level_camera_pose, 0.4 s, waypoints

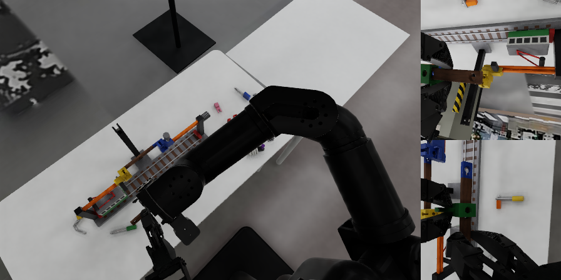R -182 793 151, -27 94 22, -71 -4 -70, 6. L -190 809 97, -44 41 80, -26 -91 33, 18. Camera 1053, 0 92 39, 100 0 0
R454698288473594522429496430006 L453702274456541580474409533018

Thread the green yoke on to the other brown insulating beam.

R454698287474594523427497432000 L453702274456541580474409533000
